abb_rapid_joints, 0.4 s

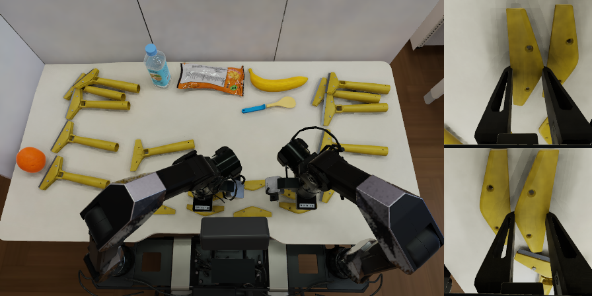R joints 35 99 -60 52 1 -52, 179 -193 27, 0 0 -100, 100 -2 0, 29. L joints -56 116 -82 57 -2 37, 173 69 26, 0 0 -100, -100 4 0, 29. Camera -3 2 857, 36 2 -93, 1 -100 -2
T_ROB_R: MoveAbsJ [35.0,99.5,-59.7,51.5,0.9,-51.7], vmax, fine, tool0;
T_ROB_R: g_MoveTo 29.4;
T_ROB_L: MoveAbsJ [-56.0,115.9,-82.0,57.2,-1.8,36.6], vmax, fine, tool0;
T_ROB_L: g_MoveTo 29.3;

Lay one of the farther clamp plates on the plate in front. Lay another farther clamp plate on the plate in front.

T_ROB_R: MoveAbsJ [40.7,94.2,-52.4,49.3,0.7,-45.2], vmax, fine, tool0;
T_ROB_R: g_MoveTo 18.4;
T_ROB_L: MoveAbsJ [-61.8,112.2,-75.1,54.2,-1.6,30.2], vmax, fine, tool0;
T_ROB_L: g_MoveTo 18.3;
